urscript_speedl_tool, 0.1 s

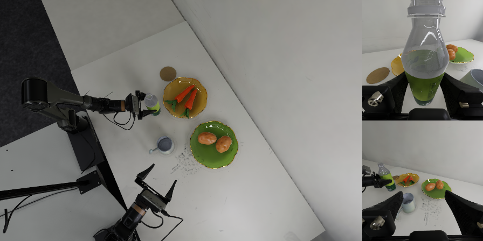R -71 710 -24, 56 25 79, 82 -2 -57, 99. L -138 817 305, 94 30 15, 15 0 -99, 62. Camera 955, 0 96 26, 100 0 0

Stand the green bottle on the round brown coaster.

speedl(in_tool([0.000, 0.000, 0.000, 0.00, 0.00, 0.00]), a=5) # right
rq_move(1) # right
speedl(in_tool([-0.004, 0.002, 0.002, 0.00, 0.00, 0.00]), a=5) # left
rq_move(202) # left
